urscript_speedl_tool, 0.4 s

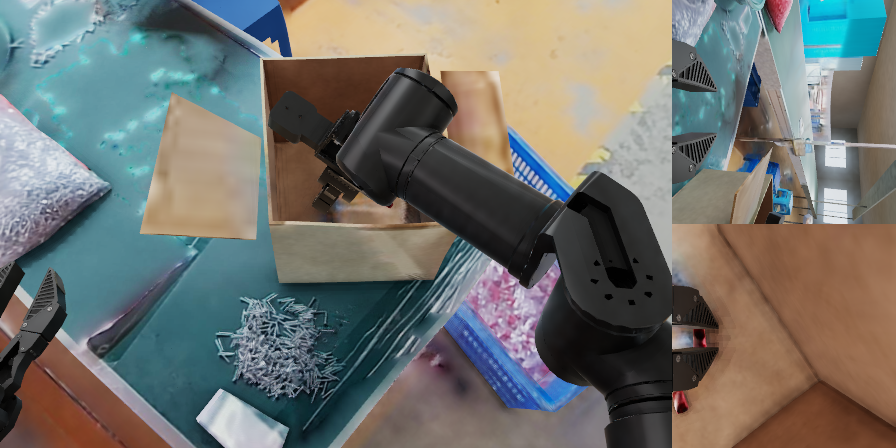R 0 825 439, -22 96 20, 51 -7 86, 18. L -328 625 224, 17 15 97, 98 -2 -17, 40. Camera 863, 1 90 43, 100 -2 0

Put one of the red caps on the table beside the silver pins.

speedl(in_tool([0.023, -0.043, -0.243, 0.08, 0.05, -0.12]), a=5) # right
rq_move(244) # right
speedl(in_tool([0.000, 0.000, 0.000, 0.00, 0.00, 0.00]), a=5) # left
rq_move(161) # left
